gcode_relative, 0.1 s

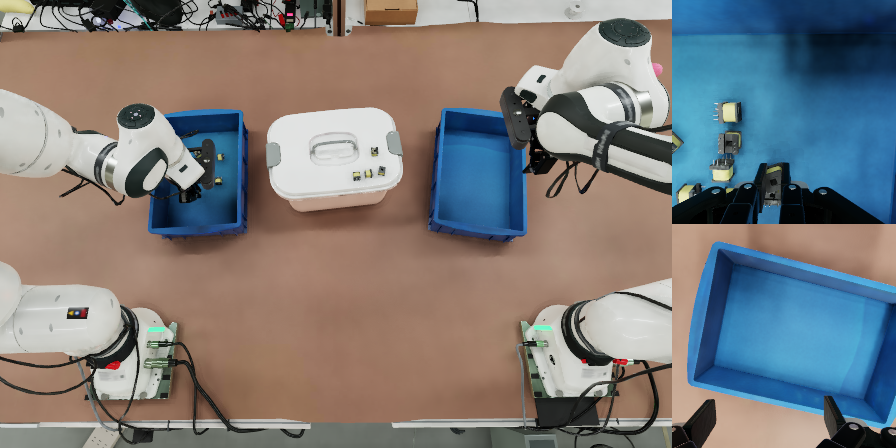R 373 -393 240, 1 0 -100, 99 11 1, 90. L 377 409 40, 0 0 -100, -100 -6 0, 16. Camera -87 23 1040, 35 0 -94, 0 -100 -1

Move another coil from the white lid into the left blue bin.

T2 G91 G1 X-0.3 Y0.2 Z-0.2 A0.0 B0.0 C0.0 S0.0
